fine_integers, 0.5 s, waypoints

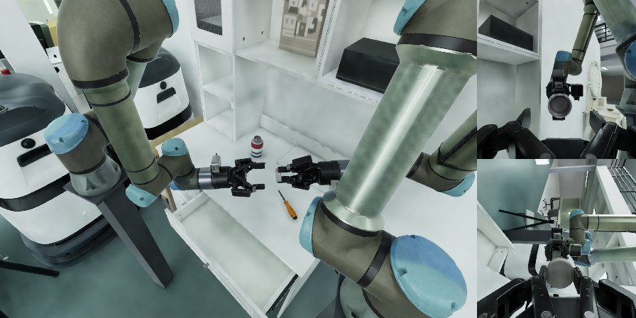R 244 -137 321, -36 92 -14, -5 13 99, 43. L 225 -89 310, 36 -92 14, -93 -36 0, 87. Camera -261 -226 870, 65 31 -70, 43 -90 0
24410,-13730,32051,4045,-21672,-18867,4342,22484,-8894,30969,13503,-9259,15589,8702

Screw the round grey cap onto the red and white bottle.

24695,-14286,32586,4070,-21701,-18881,283,22177,-7913,31305,13505,-9268,15612,8725
